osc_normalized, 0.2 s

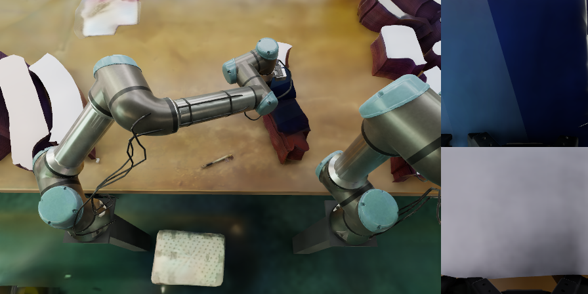R 293 -675 49, 0 0 -100, -100 8 0, 87. L 500 -157 44, 0 0 -100, -99 -17 0, 88. Camera -194 -20 1095, 41 2 -91, 1 -100 -1

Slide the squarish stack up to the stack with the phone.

[-0.009, -0.034, -0.001, 0.000, 0.000, 0.000, -0.99, -0.006, -0.066, 0.000, 0.000, 0.000, -0.009, -1.00]
